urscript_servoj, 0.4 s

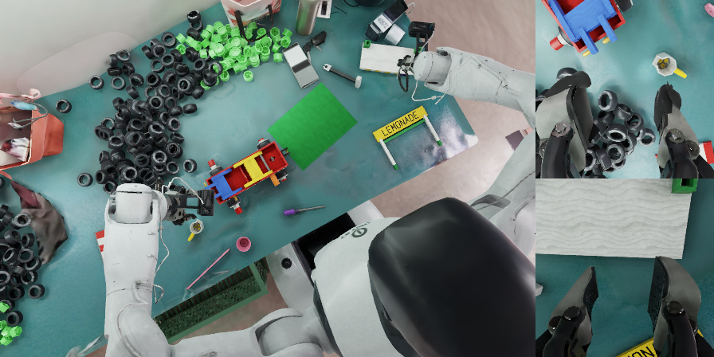R joints 27 -33 -64 -85 58 32 8, 460 -494 108, 35 -23 -91, -56 -83 0, 43. L joints -45 -34 63 -91 92 -56 42, 370 341 258, -17 -30 -94, -87 50 0, 49. Camera 296 130 1265, 4 -2 -100, -48 -88 0
servoj([0.4710, -0.5676, -1.1162, -1.4815, 1.0108, 0.5569, 0.1315]) # right
rq_move(164) # right
servoj([-0.7888, -0.5921, 1.0918, -1.5847, 1.6140, -0.9849, 0.7337]) # left
rq_move(151) # left

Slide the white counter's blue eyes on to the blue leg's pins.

servoj([0.4431, -0.5476, -1.1317, -1.3893, 0.9935, 0.4947, 0.1485]) # right
rq_move(166) # right
rq_move(149) # left
